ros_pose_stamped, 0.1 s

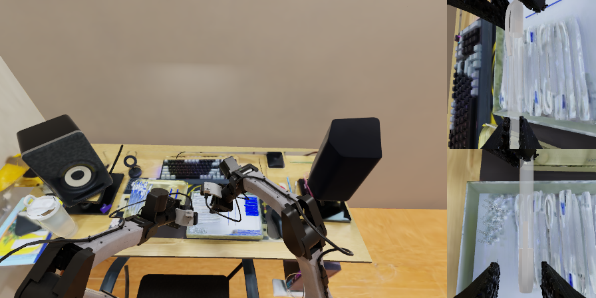R 351 24 103, -10 56 -82, 99 2 -11, 33. L 347 119 106, 58 -55 -59, -71 0 -70, 9. Camera -92 1 886, 70 -2 -71, 1 -100 3
right_pose: {position: {x: 0.3514, y: 0.0242, z: 0.1032}, orientation: {x: -0.679, y: -0.670, z: -0.168, w: 0.247}}
right_gripper: {position: 0.0328}
left_pose: {position: {x: 0.3473, y: 0.1194, z: 0.1062}, orientation: {x: -0.548, y: 0.705, z: -0.445, w: 0.068}}
left_gripper: {position: 0.0089}

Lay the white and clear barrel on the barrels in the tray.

right_pose: {position: {x: 0.3546, y: 0.0356, z: 0.1022}, orientation: {x: -0.682, y: -0.668, z: -0.172, w: 0.243}}
right_gripper: {position: 0.0265}
left_pose: {position: {x: 0.3471, y: 0.1193, z: 0.1035}, orientation: {x: -0.549, y: 0.704, z: -0.445, w: 0.068}}
left_gripper: {position: 0.0011}
